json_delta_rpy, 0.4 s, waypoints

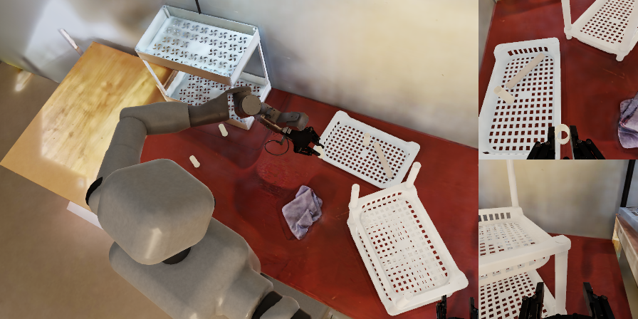R 282 -518 125, 91 40 -9, 41 -91 0, 52. L 481 -17 102, 13 -79 -60, -99 -6 -14, 19. Camera 0 -347 1240, 25 41 -88, 57 -80 -20

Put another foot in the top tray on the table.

{"right": {"position": {"x": 0.0, "y": -0.2, "z": 0.0}, "rotation": {"roll": 0.0, "pitch": 0.0, "yaw": -0.1}, "grip": 0.74}, "left": {"position": {"x": 122.8, "y": -39.4, "z": -21.8}, "rotation": {"roll": -0.6, "pitch": 6.1, "yaw": 29.1}, "grip": 0.21}}
